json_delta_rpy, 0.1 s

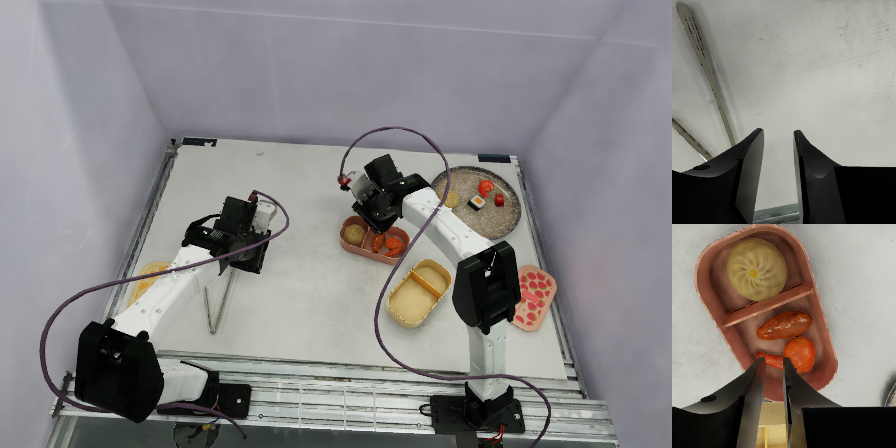R 420 -69 104, 33 27 -90, 79 -60 11, 14. L 291 224 121, 48 -13 -87, -26 -96 0, 25. Camera -123 32 950, 54 0 -84, 5 -100 3

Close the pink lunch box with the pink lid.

{"right": {"position": {"x": -3.0, "y": -8.6, "z": -0.8}, "rotation": {"roll": -1.4, "pitch": -0.2, "yaw": -2.0}, "grip": 0.16}, "left": {"grip": 0.31}}
